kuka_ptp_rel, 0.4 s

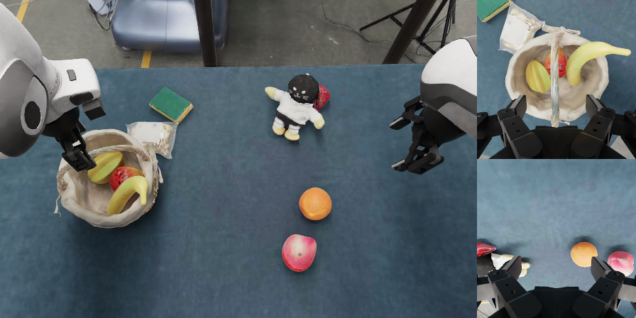R joints 1 -9 -19 -142 20 128 21, 434 -333 211, 4 32 -95, -99 13 0, 85. L joints 6 -20 -2 -147 0 127 25, 414 278 255, 0 1 -100, -91 -41 -1, 75. Camera 118 -26 857, 41 2 -91, 1 -100 -1

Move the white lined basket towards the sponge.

R: PTP_REL {A1 -0.06, A2 0.17, A3 -0.01, A4 0.08, A5 0.10, A6 0.00, A7 -0.13}
L: PTP_REL {A1 0.29, A2 0.00, A3 -0.21, A4 -0.10, A5 -0.06, A6 0.08, A7 0.16}
L: GRIP(75.0)
